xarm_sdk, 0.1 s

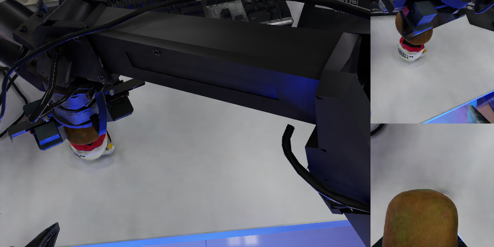R 336 87 85, 32 11 -94, 35 -94 1, 45. L 189 151 110, 76 -52 -39, -43 -85 30, 83. Camera -36 -9 624, 55 -6 -83, -12 -99 0
right.set_servo_cartesian([336.2, 87.3, 85.4, 179.5, -19.7, 20.9])
right.set_gripper_position(459)
left.set_servo_cartesian([189.4, 151.4, 109.8, 142.5, -60.2, 7.0])
left.set_gripper_position(850)

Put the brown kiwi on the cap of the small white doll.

right.set_servo_cartesian([335.5, 86.4, 77.3, 179.0, -19.1, 21.1])
right.set_gripper_position(387)
left.set_servo_cartesian([189.4, 151.4, 109.9, 142.4, -60.2, 7.0])
